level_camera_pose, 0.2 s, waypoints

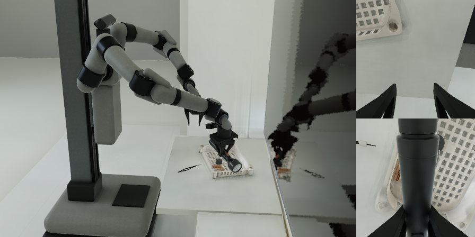R 185 738 1596, -1 99 17, 87 -8 49, 22. L 76 705 1864, -1 100 -6, -100 -1 -4, 45. Camera 828, 0 34 94, 100 0 0
R546684649499599517587492549022 L519676716499600494400499496045

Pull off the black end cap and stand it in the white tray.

R549685652502599511586493550017 L519675719501600494400500498046
